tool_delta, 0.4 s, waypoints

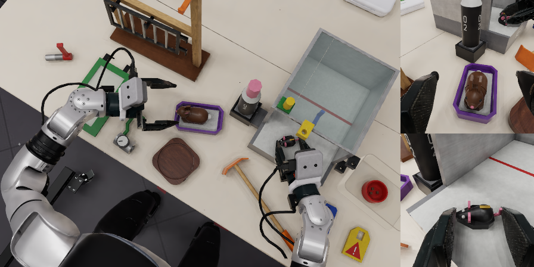R 192 784 167, -15 34 93, 99 0 16, 45. L -59 745 244, 96 26 9, 10 0 -100, 77. Camera 849, 0 97 24, 100 0 0

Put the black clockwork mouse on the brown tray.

R534498489501501500455 L500500500500500500499
